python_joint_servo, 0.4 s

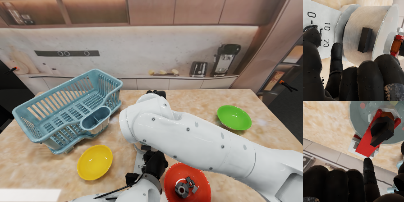R joints -40 -72 23 -101 -87 47 82, 484 0 214, 6 20 -98, -96 30 0, 61, tips -24 -116 192, -19 -184 191, -10 -141 106, 3 -138 95, 18 -131 88. L joints 61 -62 -5 -110 114 6 -59, 346 13 72, 20 35 -92, 87 -50 0, 28, tips -6 135 182, -3 174 179, -14 141 92, 4 140 85, 17 139 82. Camera 170 -9 615, 70 1 -71, 1 -100 0
right.servo_j([-0.690, -1.263, 0.395, -1.761, -1.525, 0.827, 1.427])
right.gripper.move(0.061)
right.move_thumb(-0.024, -0.116, 0.192)
right.move_index(-0.019, -0.184, 0.191)
right.move_middle(-0.010, -0.141, 0.106)
right.move_ring(0.003, -0.138, 0.095)
right.move_little(0.018, -0.131, 0.088)
left.servo_j([1.064, -1.077, -0.084, -1.922, 1.983, 0.107, -1.032])
left.gripper.move(0.028)
left.move_thumb(-0.006, 0.135, 0.182)
left.move_index(-0.003, 0.174, 0.179)
left.move_middle(-0.014, 0.141, 0.092)
left.move_ring(0.004, 0.140, 0.085)
left.move_little(0.017, 0.139, 0.082)

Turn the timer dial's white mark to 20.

right.servo_j([-0.879, -0.975, 0.564, -1.988, -1.218, 0.610, 1.038])
right.gripper.move(0.064)
left.servo_j([1.064, -1.080, -0.085, -1.920, 1.983, 0.105, -1.030])
left.gripper.move(0.029)
